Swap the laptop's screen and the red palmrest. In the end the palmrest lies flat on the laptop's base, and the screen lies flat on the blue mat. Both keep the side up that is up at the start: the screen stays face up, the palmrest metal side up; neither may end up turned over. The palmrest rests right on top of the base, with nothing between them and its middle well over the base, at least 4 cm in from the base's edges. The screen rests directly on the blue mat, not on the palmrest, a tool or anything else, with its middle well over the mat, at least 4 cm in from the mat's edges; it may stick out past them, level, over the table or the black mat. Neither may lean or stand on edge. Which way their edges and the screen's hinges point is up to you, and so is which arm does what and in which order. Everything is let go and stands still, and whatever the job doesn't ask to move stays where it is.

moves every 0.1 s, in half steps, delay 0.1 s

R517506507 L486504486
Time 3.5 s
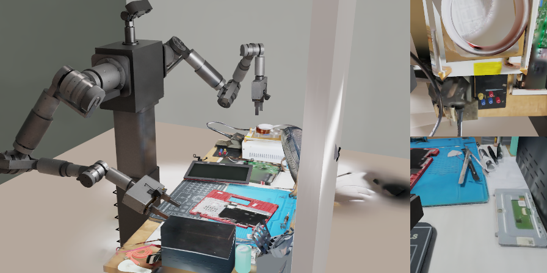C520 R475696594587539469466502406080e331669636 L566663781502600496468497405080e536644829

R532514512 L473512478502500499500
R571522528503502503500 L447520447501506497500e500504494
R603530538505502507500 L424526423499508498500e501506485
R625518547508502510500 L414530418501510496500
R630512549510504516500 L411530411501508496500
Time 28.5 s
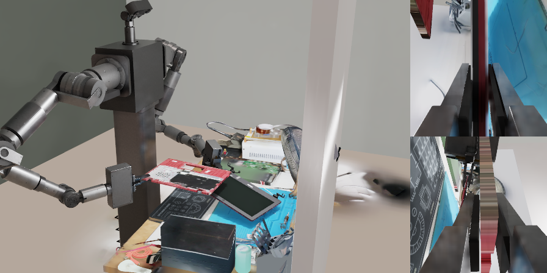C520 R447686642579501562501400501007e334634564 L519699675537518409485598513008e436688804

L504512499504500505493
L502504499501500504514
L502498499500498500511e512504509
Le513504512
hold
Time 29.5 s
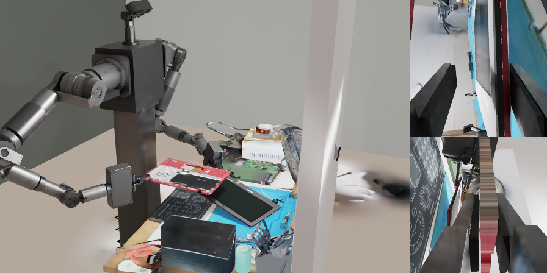C520 R447686642579501562501400501007e334634564 L520702675536524410483597519032e438688802

L501512497511500500515e506500494
L501514496511500500520e512502498
L497512497513504495515
L499506496512502498520
L502504493511500500516
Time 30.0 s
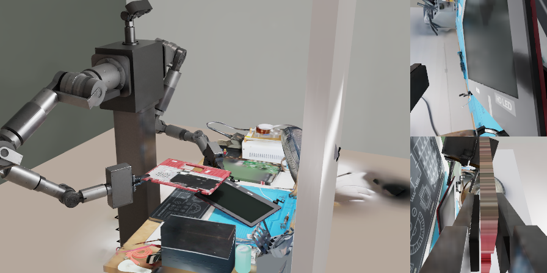C520 R447686642579501562501400501007e334634564 L520704674536532412485595528070e437687798

L502506495511500500500e502496480
L499510498513502500500e501496485
L494510508508502499500
L493502517
L490504525
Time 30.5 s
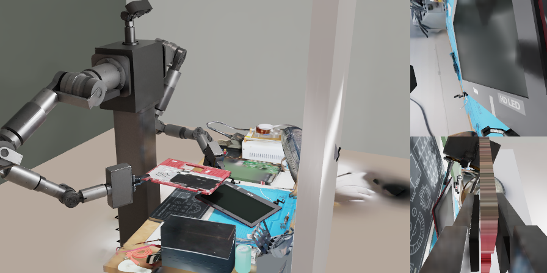C520 R447686642579501562501400501007e334634564 L520705674536538415485593535080e436686794

L487506530
L487506530e496506536
L487508530e496506536
L488504532
L486502533
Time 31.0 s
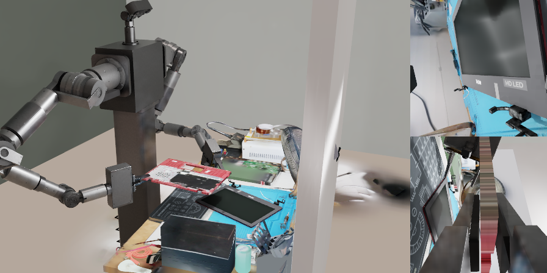C520 R447686642579501562501400501007e334634564 L518704680536537414485593534080e434687801

L489494527
L490488525
L495492515
L498502507
L499506503
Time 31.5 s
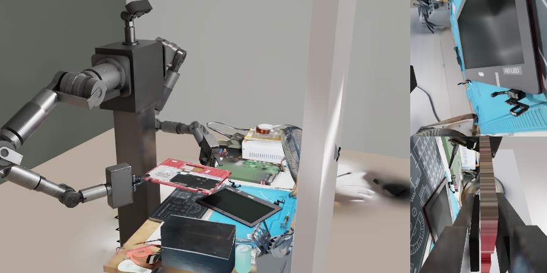C520 R447686642579501562501400501007e334634564 L516701685536537414486593534080e431687804

L499506503
L499506503
L501506502
hold
hold
hold
